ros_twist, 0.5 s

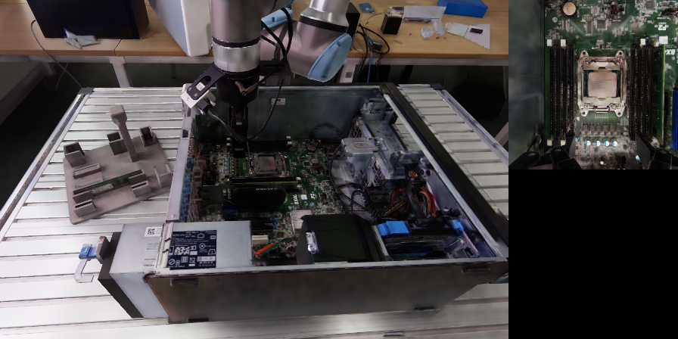R 314 -86 74, 0 0 -100, 100 0 0, 70. Camera 766 -94 464, -69 6 -72, 6 100 3

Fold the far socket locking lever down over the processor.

twist: {linear: {x: 0.000, y: 0.051, z: -0.012}, angular: {x: 0.00, y: 0.00, z: 0.00}}
gripper: {position: 0.070}
